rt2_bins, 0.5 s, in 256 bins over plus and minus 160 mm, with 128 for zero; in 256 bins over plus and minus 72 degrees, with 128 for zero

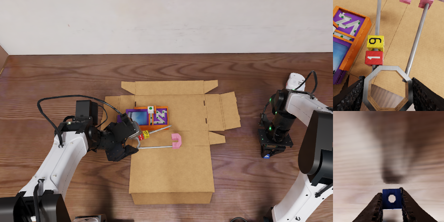R 259 -309 28, -34 5 -94, -9 -100 -2, 19. L 268 161 111, 22 -59 -77, -92 -39 4, 52. Camera -13 41 818, 50 1 -87, 0 -100 -1

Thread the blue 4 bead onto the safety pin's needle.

0 128 128 122 128 130 128 255 144 94 128 129 128 117 225
